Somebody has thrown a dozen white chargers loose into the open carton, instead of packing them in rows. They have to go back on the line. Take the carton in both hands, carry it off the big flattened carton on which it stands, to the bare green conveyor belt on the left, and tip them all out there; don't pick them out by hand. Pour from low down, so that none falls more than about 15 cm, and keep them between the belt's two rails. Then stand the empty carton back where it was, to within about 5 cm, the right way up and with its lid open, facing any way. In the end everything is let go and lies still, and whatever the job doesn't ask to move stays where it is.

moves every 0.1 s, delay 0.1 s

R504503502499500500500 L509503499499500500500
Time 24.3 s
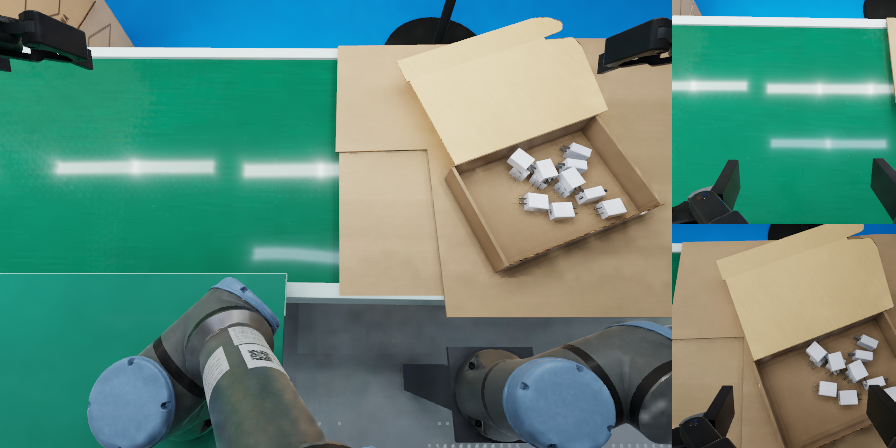C570 R583595330502588548600499498088 L415592332502588548600498500088

R508506504498499500500 L518506499498499500500
R516513509496499499500 L536513497495499499500
R521517512495498499500 L547518496494498499500
R528522516493498499500 L562524495492498498500
R531523517492497499500 L567526495491498498500
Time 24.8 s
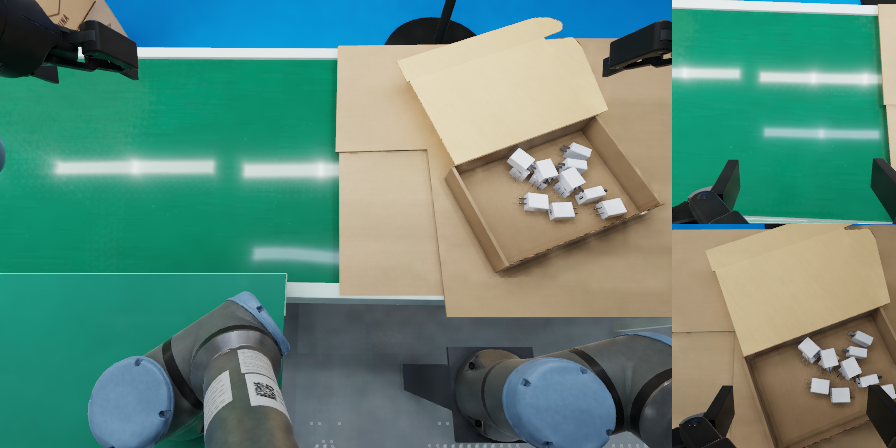C570 R589600333502590543600498500088 L429597331502590543600497502088

R533525518491497498500 L571528494489498498500
R532526518491497498500 L571528494489498499500
R532527518491497498500 L571529494490497499500
R532527517491497499500 L571528495490497498500
R532528517490497498500 L570529494490497498500
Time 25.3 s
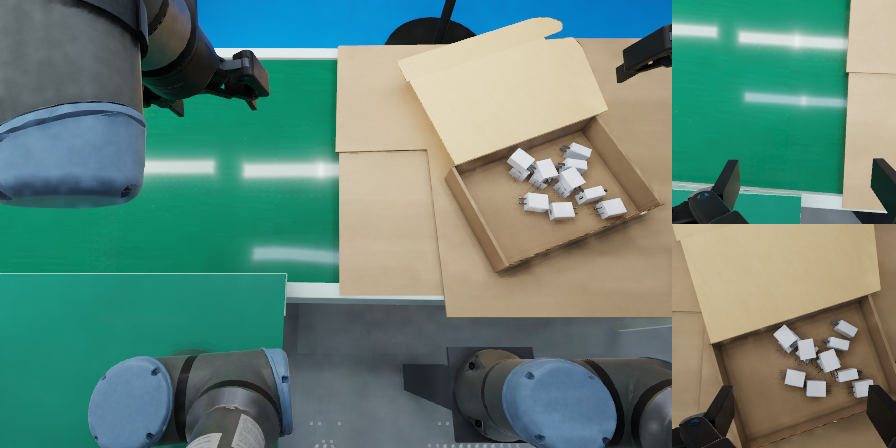C570 R604612341502595530600496505088 L461610328503596528600495506088

R532528517490497498500 L570529495489497498500
R532529517490497498495 L570530494489497498495
R532530517490497498495 L570530495488497498495
R531531517489497498491 L570531494488497498490
R532532517488497498495 L570532494487497498495
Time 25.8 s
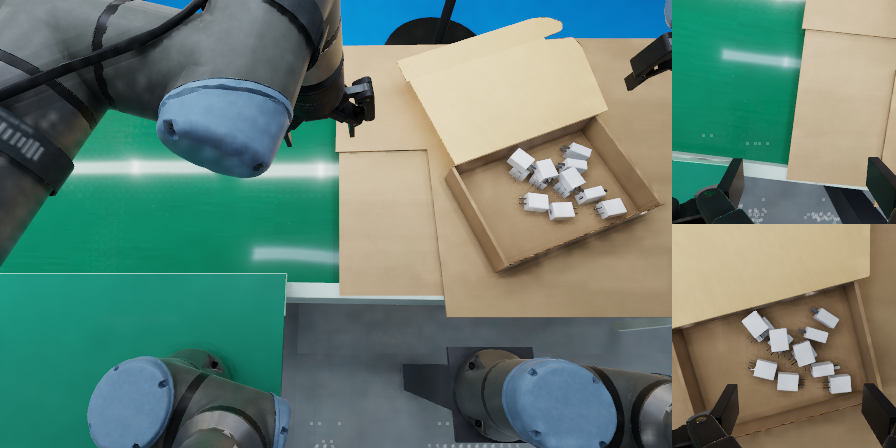C570 R619626349504599514599495510083 L494624325505599510599494512083

R532532516488496498489 L569533494487497497489
R531533516488496498493 L568534494486497497494
R531535516488496498486 L567536494486497497487
R531536516487496498493 L568537494485496498492
R531538515486496498486 L567539494484496498485
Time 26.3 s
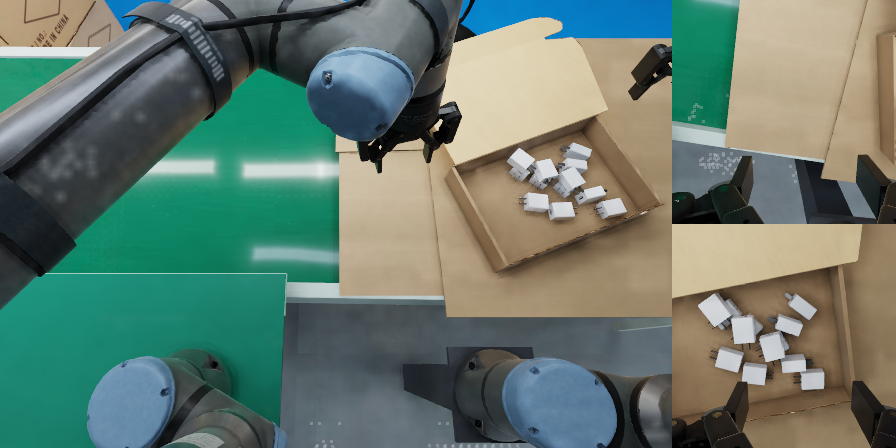C570 R633641356507600495598494517067 L525640322509599488598493518068

R530539515485496497493 L566540494484496498492
R529542515484495497487 L563542494483496497487
R528543515484495497494 L563544493482495496494
R527545513483495497492 L559546494480495496492
R526546512482495497500 L556548494479495496500
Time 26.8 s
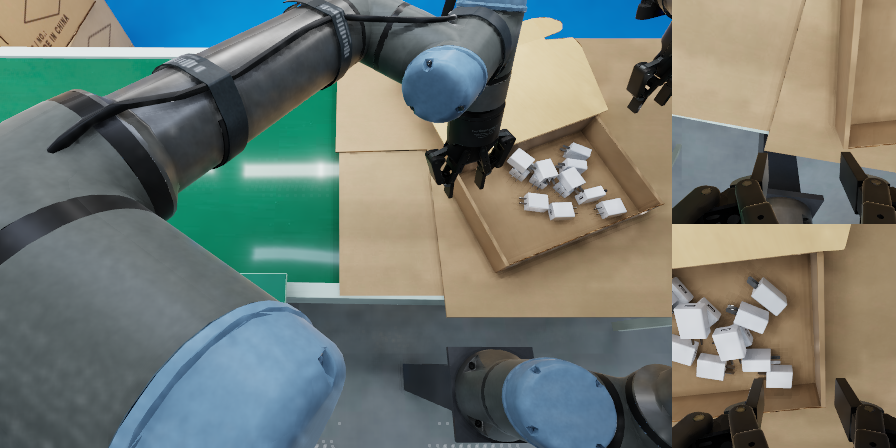C570 R647660363512595471597496526050 L555659318515592463596495527051

R521543510483494497500 L545544496481496497500
R517539508484495498500 L537540496483496497500
R511529505488496498500 L524529497487497498500
R508522504491497499500 L517522498490497499500
R503510502496498499500 L508511499495499499500
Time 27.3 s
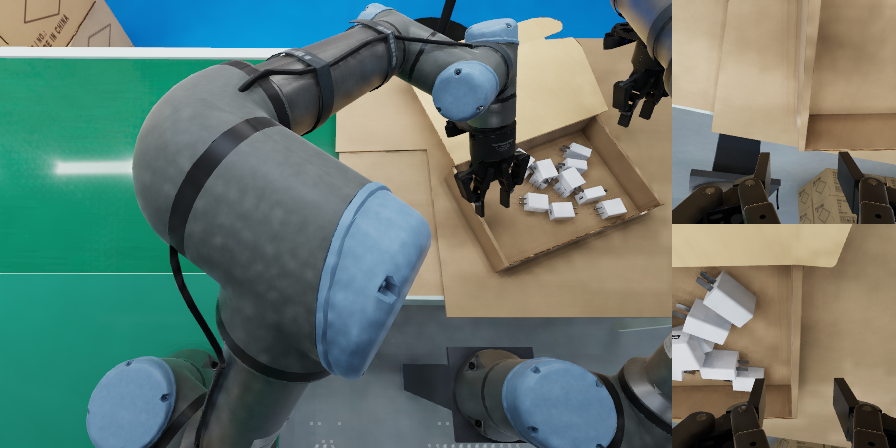C570 R655677366518585450594499533048 L572676316522578441594499534048

R501504501 L504505500
hold
hold
hold
R499509500 L498510503
R499518500 L497519505
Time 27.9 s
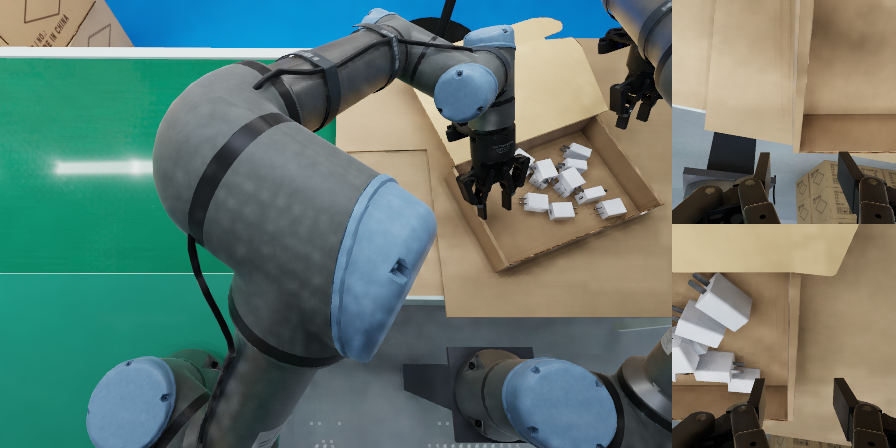C570 R656679367519584449594500535048 L574679316523576439594500534048

R498532500500501500488 L495532508500500500488
R499539499500501500488 L494538509500500501488
R499538499500500500484 L494537509500500501484
R499532499500500500495 L495532508500500500495
R500522500499500501493 L497522506500500500493
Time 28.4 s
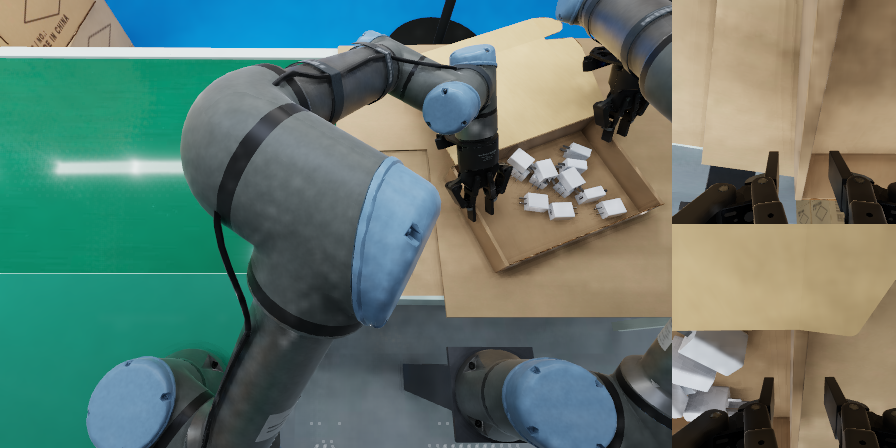C570 R655692367519584449594499534034 L572692320522576439594500534034

R499516500 L498516504
R500508500500500500469 L499508502500500500469
R500505499500500500471 L499504501500500500471
R500502499500500500473 L499502500500500500472
R500500500500500500488 L499501499500500500488
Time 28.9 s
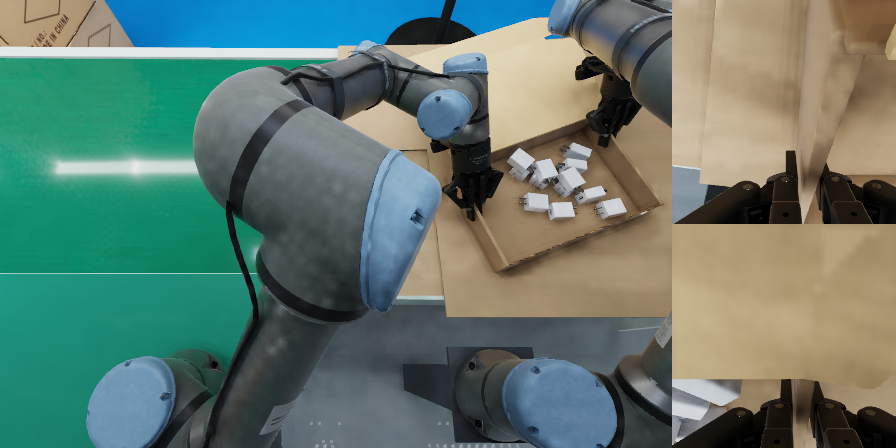C570 R655698367519584449594500534011 L572697322523576439594500534011

R501500501500500500491 L499502499500500501492
R501500501500500500491 L499501499500500501492
R501500501500500500491 L499501499500500501492
L499501499
L499501499
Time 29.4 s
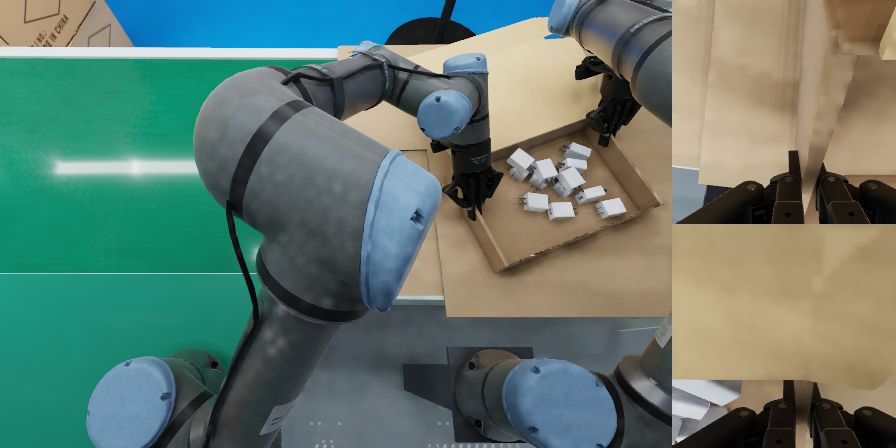C570 R655698367518584448594500534009 L572697322523576439594500535009

L499501499
L499501499
L499501499
L499501499
L499501499
L499501499
R499494499 L497495497
R496488498 L494488496
R487477496 L485478495
R480471497 L478472496
R465469498 L461471500501501500492
R454472501502502500491 L449474505501502500492
R443477503503503500491 L435481513503504501492
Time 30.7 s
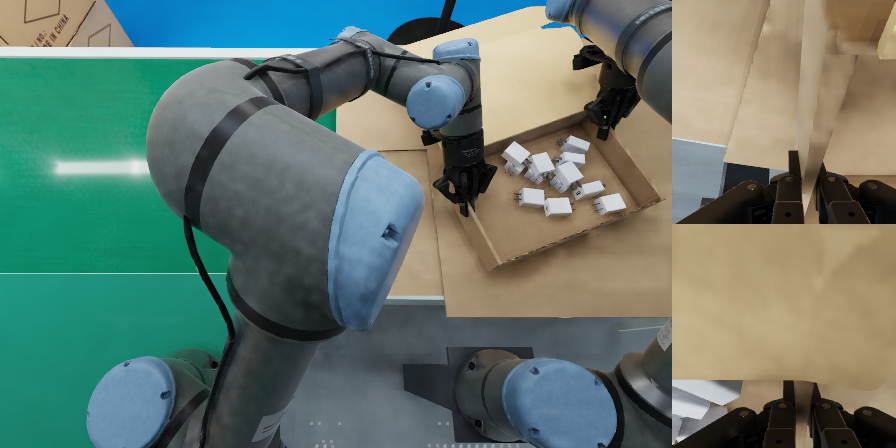C570 R645687365518584448594500534009 L562687321522576439594500534009

R440481505504505500491 L431485517503505501492
R437486507504505500491 L427491521504505501492
R438489508505506501491 L428493523504505501492
R438491509505505501491 L428496524504506501492
R438492509505505501491 L428496525504506501492
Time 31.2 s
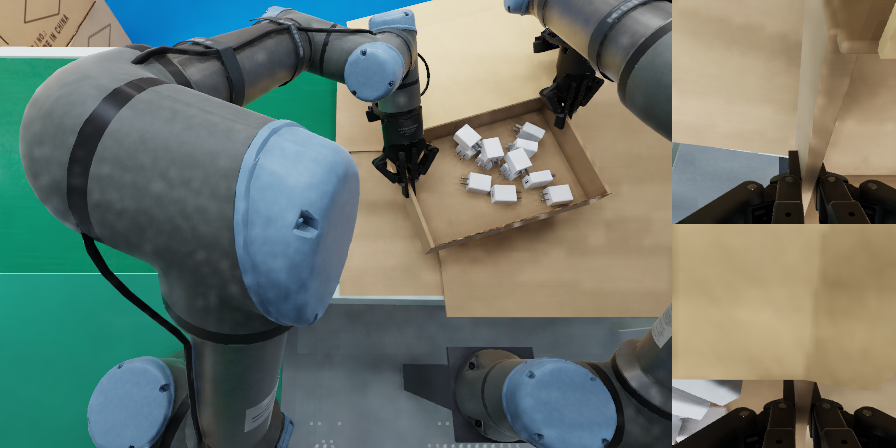C570 R617681368514587453597499526009 L530682330517580442596499527009

R437494510504505500491 L428498525504506501492
R437495510504506500491 L428498526504505501492
R437496511504506500491 L428499526504505501492
R437496511504505501491 L428499527504505501492
R437497512504505501491 L429499527504505501492
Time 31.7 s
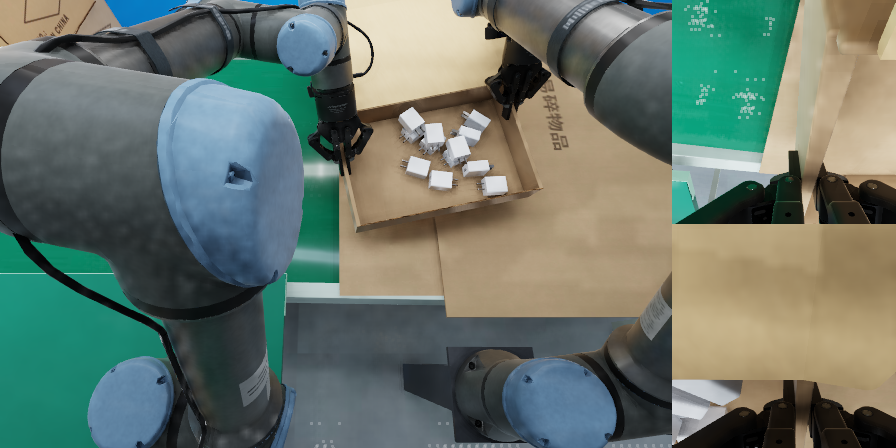C570 R587678373509590457598498518009 L498681343512584446598498518009

R437497513504505501491 L429500528504505501492
R436497514504505500491 L429500528504505501492
R436499514504504500491 L428500528504505501492
R436501514504504500491 L428500529504505501492
R436501515504505500491 L428502529503504501492
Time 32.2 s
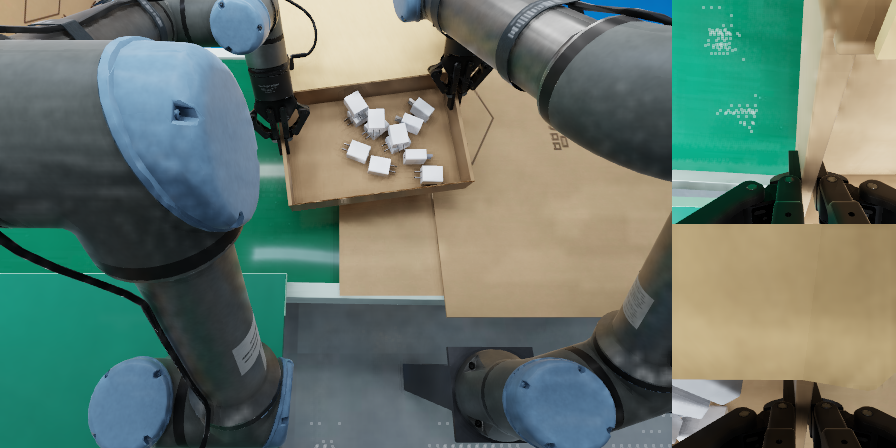C570 R557677380505593463599498510009 L466681356507587451599498510009

R436501515503505500491 L429502529503504501492
R436502515503505500491 L429502529503504501492
R435503516503504501491 L428502529503505501492
R435503516503504500491 L428503530503504501492
R435503517503503500491 L428503530503504501492
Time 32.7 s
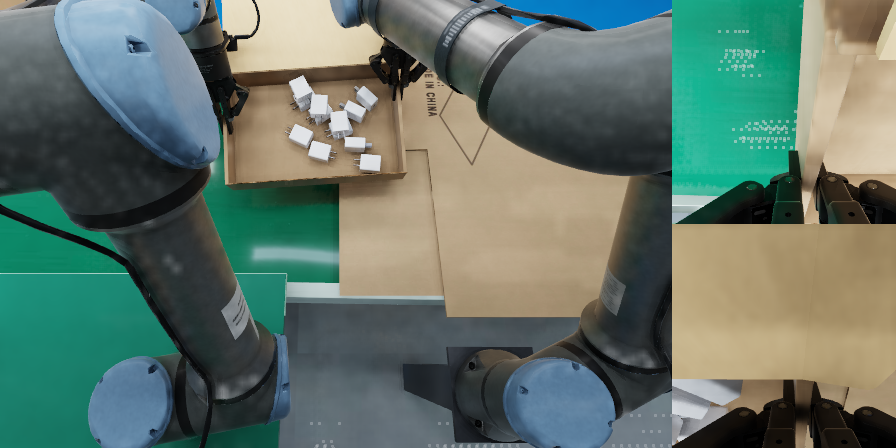C570 R527678387502595468600499503009 L434682370503589455600498503009

R435503517502504500491 L429503530503504501492
R435504518502504501491 L429503529503504501492
R434505518502504500491 L428503529503503501492
R438505517502503500491 L432504528502503501492
R442506517502503500491 L436504527502503501492
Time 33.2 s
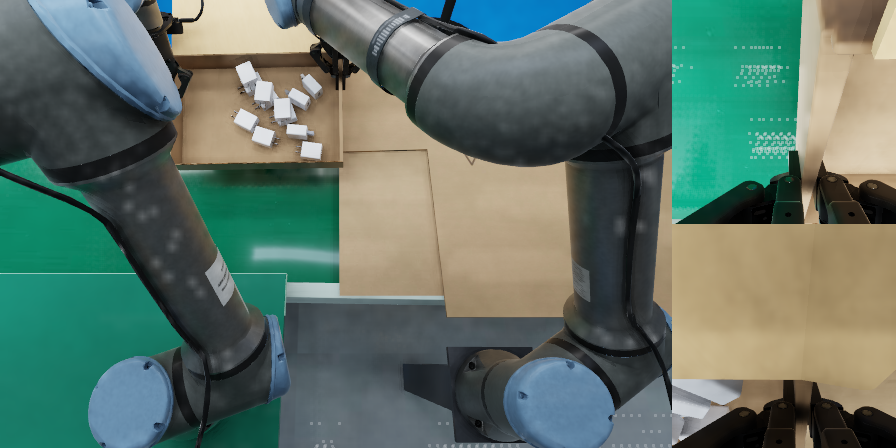C570 R496679395499596472600500497009 L403684384500591459600499498009

R453505514 L448504521
R460505513 L455503517501501501492
R473504509500501499491 L468502512
R479504507 L474501510501501501492
R491502503 L487501504
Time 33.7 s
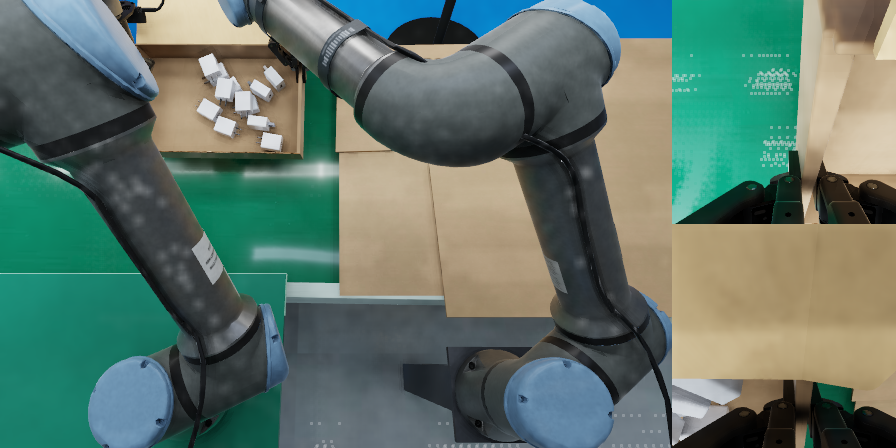C570 R476681402499596473600500495009 L382685393499592461600499495009

R497502501 L493500502
R502501499 L498500500
R502501500 L498500500
L498500500
L498500500
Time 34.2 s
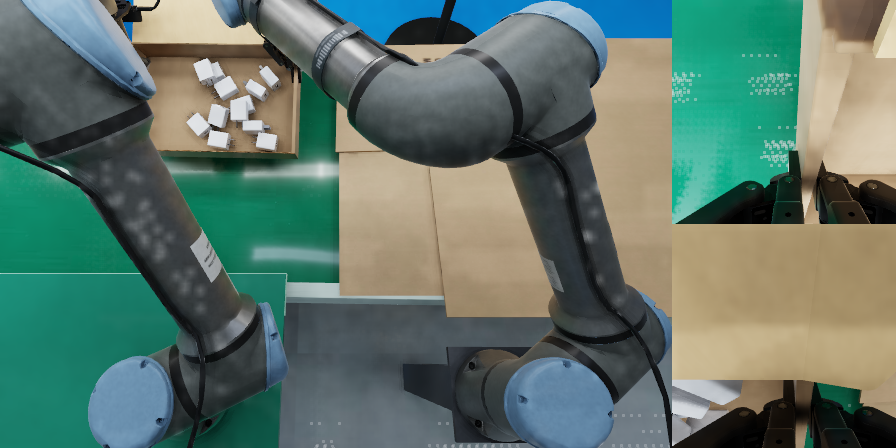C570 R474681402499596473600500494009 L380685394498592462600500495009

R502501500 L498500500
R502500500 L498500500
R502500500 L498500500
L498500500
L498500500
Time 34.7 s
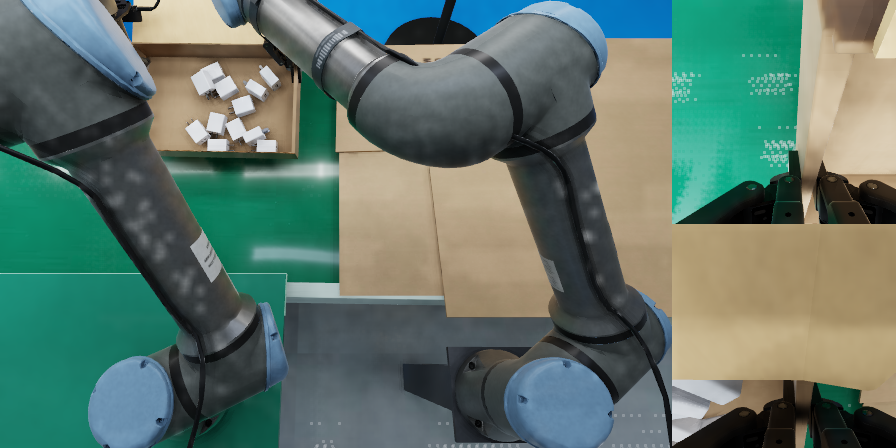C570 R474681402499596473600500494009 L380685394498592462600500495009

L498500500
L498500500
L498499500
L498500500
L498500500
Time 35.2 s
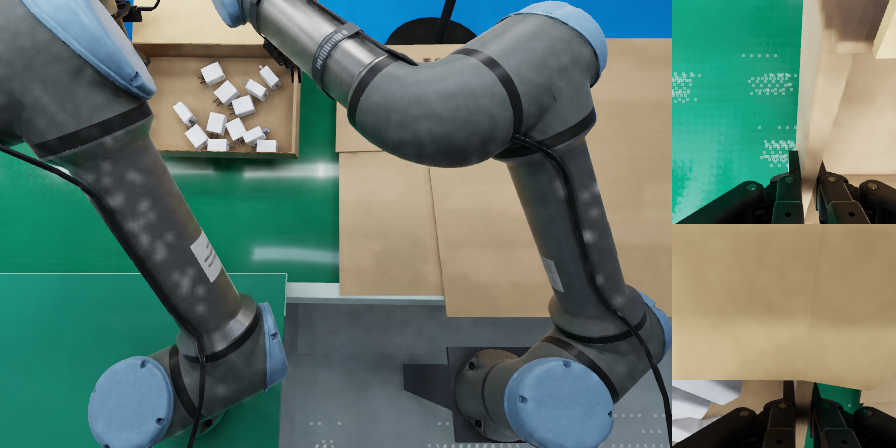C570 R474681402499596473600500494009 L380685394498592462600500495009

L498500500
R502498503504500500491 L498498504503500500492
R502495507507500500491 L498497507506500500492
R502489512513500499491 L498495513513500500492
R501485516516501499491 L497493517517500500492
R502482517522501499491 L497491521522500500492
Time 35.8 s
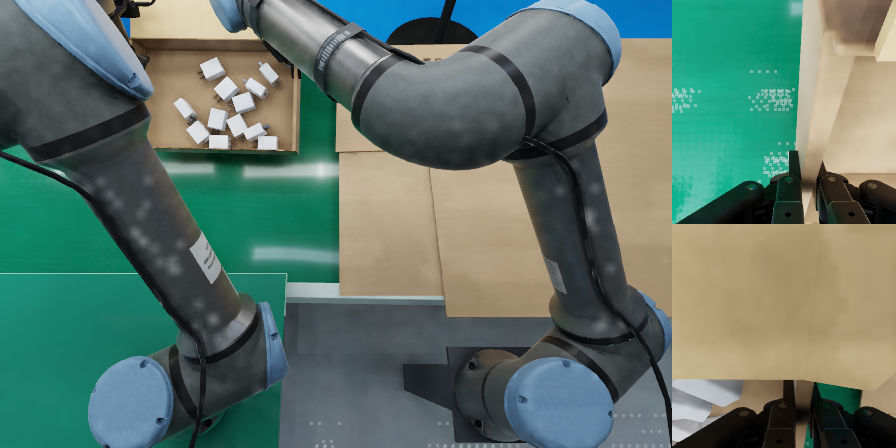C570 R474679405499599484600500494009 L380685398499596471600500494009

R502480517524500499491 L497490522524500499492
R502480514525500498491 L498490521525500499492
R501482513525500498491 L497491520525500499492
R501485509525501499491 L497492517525500500492
R501486508525500499491 L497493515526499500492
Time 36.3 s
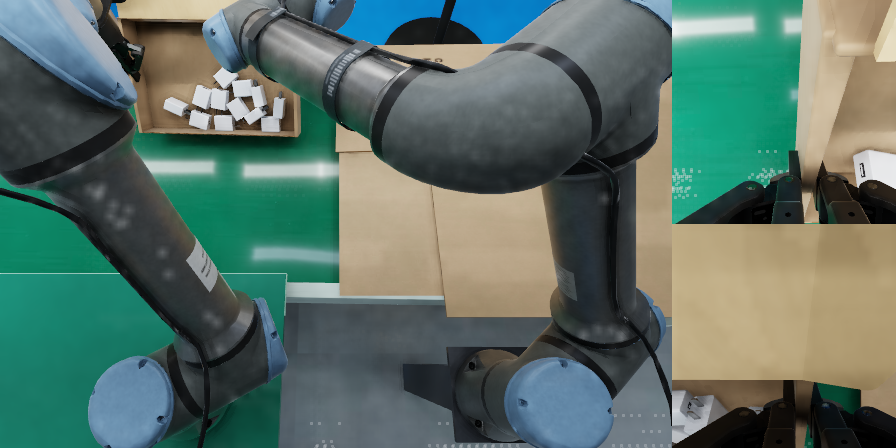C570 R474672412501597522600500494009 L381682408501600509600499494009

R501489505525500499491 L497495513525499499492
R501491503525500498491 L497498512525500499492
R501496500525500499491 L497501510525500499492
R501498499525501499491 L497502509525500500492
R501500498524500499491 L497503507523499499492
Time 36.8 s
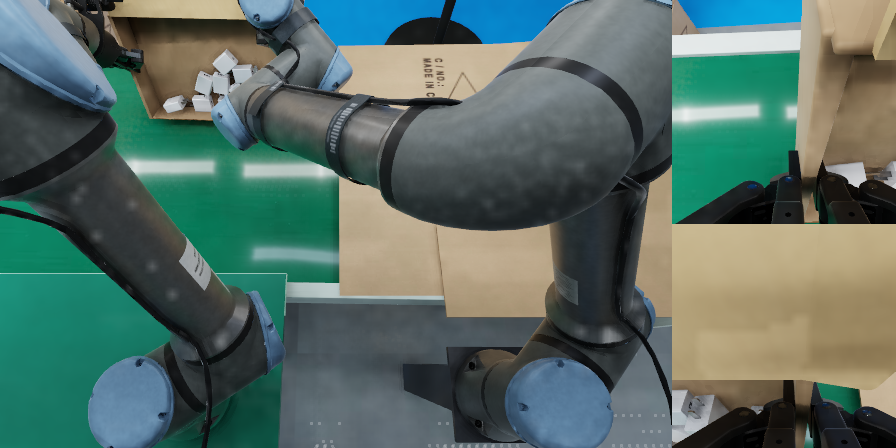C570 R473668413503581559600500494009 L380681414503588548600500494009

R501500497522500498491 L496504506522499499492
R501501497519500498491 L497503504519499499492
R501501497517501498491 L497501504518500500492
R502500497515501499491 L497500503515500500492
R501500497514500499491 L497500503514500499492
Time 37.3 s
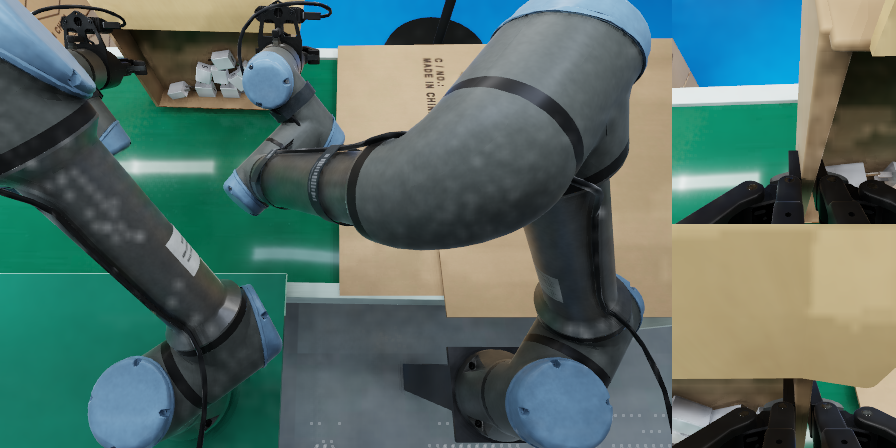C570 R473668412504557582600500494009 L380681417505567574600500494009

R501500498514500499491 L497499503513499499492
R501501498513500499491 L497499503513499499492
R502501498513501499491 L497500502513499500492
R502501498513501499491 L497500503513499500492
R502499498514501498491 L497497503513499500492
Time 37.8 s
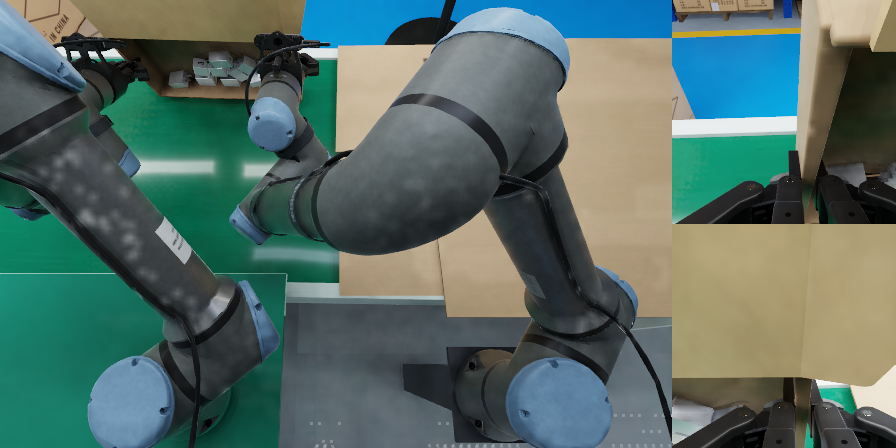C570 R473667410505538592600501495009 L380681418505550587600500494009

R501496498513500499491 L497494503513500499492
R501493499513500499491 L496491503513500499492
R501492499513500499491 L496490504513499499492
R501490499513501499491 L497487505513499500492
R501489499513501499491 L497484504513499500492
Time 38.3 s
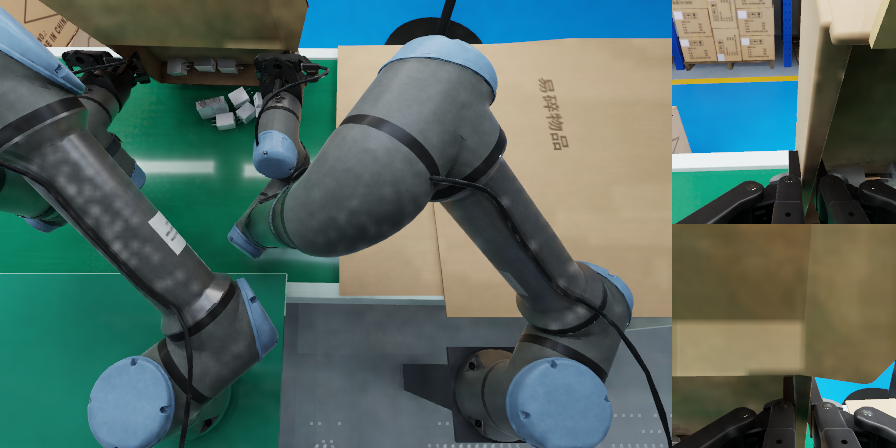C570 R472664409505517598600501495009 L380677420506530595600500494009

R501485500513501499491 L496480504513500500492
R501483500513500499491 L497478505513499499492
R501485500511500499491 L497482504511499499492
R502489500509501499491 L497486503509499499492
R502495501504501499491 L497494502504500500492
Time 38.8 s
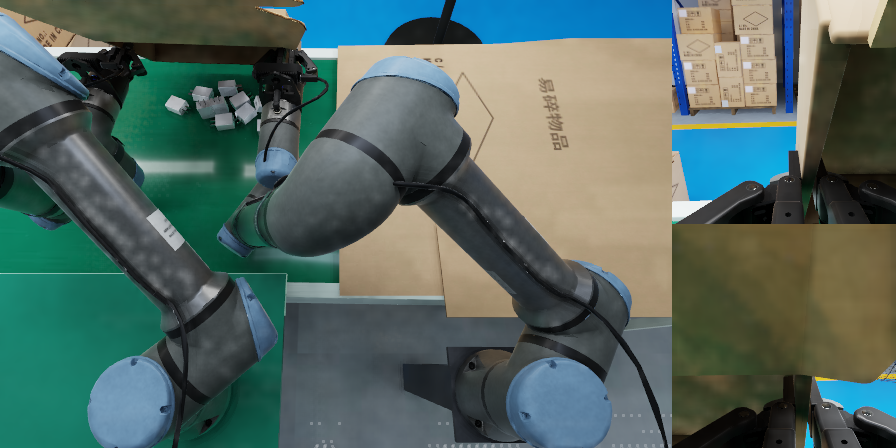C570 R472657409505498600600501495009 L380669422506511599600500494009

R502499501 L497497501
R502502501 L497500500
R502500501 L497499499
R502500501 L497499499
R502500501 L497499499
